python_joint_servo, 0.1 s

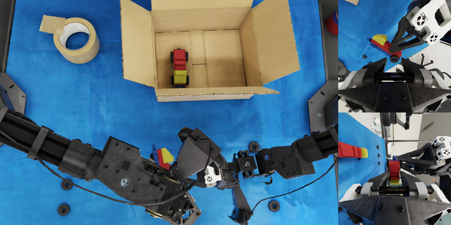R joints 26 20 44 18 -64 -98, -158 -7 138, -17 99 -2, 0 2 100, 31. L joints -22 28 -25 0 87 -71, -186 14 161, 0 1 -100, -65 -76 0, 43. Camera -162 14 789, 21 -2 -98, 2 -100 2
right.servo_j([0.452, 0.345, 0.770, 0.316, -1.115, -1.710])
right.gripper.move(0.031)
left.servo_j([-0.379, 0.487, -0.432, -0.005, 1.515, -1.241])
left.gripper.move(0.043)

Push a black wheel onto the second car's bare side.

right.servo_j([0.452, 0.345, 0.770, 0.316, -1.114, -1.710])
right.gripper.move(0.017)
left.servo_j([-0.379, 0.478, -0.504, -0.003, 1.585, -1.242])
left.gripper.move(0.044)
